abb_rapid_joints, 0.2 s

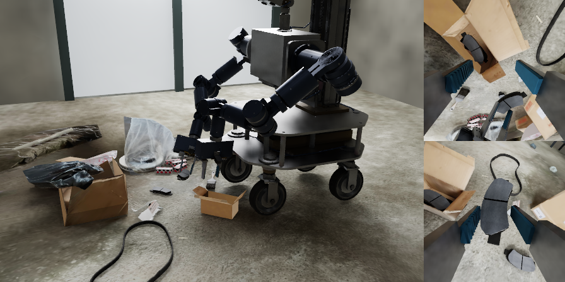R joints 136 -66 -14 83 -12 -19 -128, 417 -83 159, 44 64 -63, 90 -36 27, 43. L joints -140 -98 -20 67 -36 -90 11, 353 66 190, 15 -1 -99, 97 22 14, 63. Camera 910 1612 944, -32 -88 -34, -94 34 0
T_ROB_R: MoveAbsJ [135.9,-66.2,-13.8,82.7,-12.4,-18.9,-127.9], vmax, fine, tool0;
T_ROB_R: g_MoveTo 43.4;
T_ROB_L: MoveAbsJ [-139.8,-98.4,-19.6,67.3,-36.3,-90.1,11.2], vmax, fine, tool0;
T_ROB_L: g_MoveTo 63.4;

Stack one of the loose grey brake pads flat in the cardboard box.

T_ROB_R: MoveAbsJ [144.9,-69.3,-20.5,83.2,-4.4,-15.8,-134.9], vmax, fine, tool0;
T_ROB_R: g_MoveTo 0.0;
T_ROB_L: MoveAbsJ [-145.6,-102.7,-14.2,66.0,-34.6,-90.4,21.4], vmax, fine, tool0;
T_ROB_L: g_MoveTo 62.4;
